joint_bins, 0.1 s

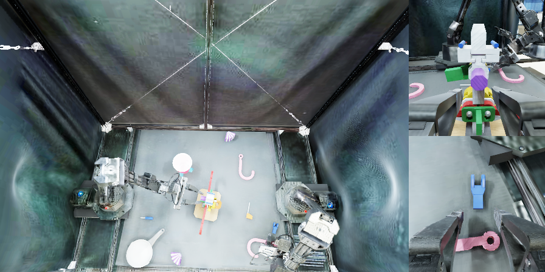R joints 61 27 25 171 -90 -6, -167 -341 24, 76 -22 -61, -28 -96 -1, 37. L joints 10 15 55 23 -73 -6, -7 22 131, -22 -98 -2, -98 22 0, 35. Camera -219 16 1240, 44 -1 -90, 1 -100 1

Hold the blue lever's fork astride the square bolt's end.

128 128 130 128 131 128 151 128 128 128 128 128 128 146
